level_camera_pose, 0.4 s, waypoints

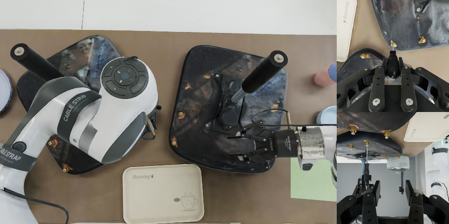R 196 636 -3, -91 42 -6, 6 -1 -100, 45. L -60 650 97, 0 100 -1, -41 1 91, 26. Camera 874, 1 99 15, 100 -1 0
R549659249409542494506499400045 L485662274500600499459501591026

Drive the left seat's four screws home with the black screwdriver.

R549659249409541494506499400045 L485662274500600499459501591000
